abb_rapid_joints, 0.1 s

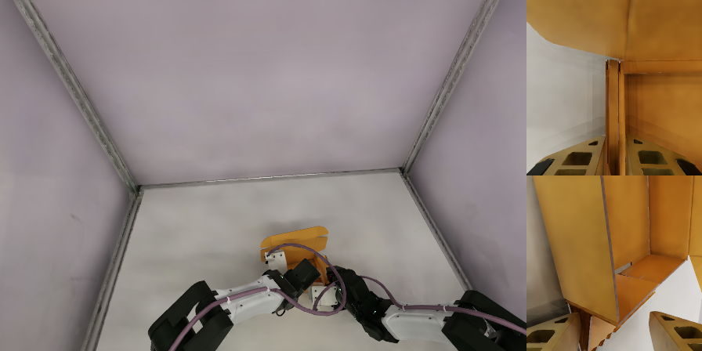R joints 38 87 21 24 16 -66, 291 -139 30, 72 21 -66, 67 1 74, 42. L joints -55 112 67 -28 -31 -58, 298 27 35, 56 8 -82, 14 -99 0, 9. Camera -41 63 884, 68 -2 -73, -7 -100 -3
T_ROB_R: MoveAbsJ [37.8,87.4,20.8,24.0,15.7,-66.2], vmax, fine, tool0;
T_ROB_R: g_MoveTo 41.9;
T_ROB_L: MoveAbsJ [-54.7,111.8,67.5,-28.5,-30.7,-58.1], vmax, fine, tool0;
T_ROB_L: g_MoveTo 8.6;

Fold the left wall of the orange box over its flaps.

T_ROB_R: MoveAbsJ [37.4,87.5,21.4,24.2,14.6,-67.0], vmax, fine, tool0;
T_ROB_R: g_MoveTo 42.1;
T_ROB_L: g_MoveTo 6.8;
